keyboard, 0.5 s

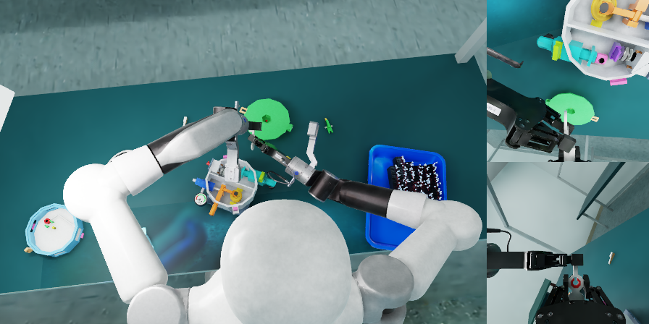R 21 1037 476, -80 -2 60, 28 88 39, 24. L 14 1021 512, 27 88 40, -96 22 18, 16. Camera 1260, -1 93 36, 100 1 0

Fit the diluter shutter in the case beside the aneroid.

R> d6 s5 z10 L> x16
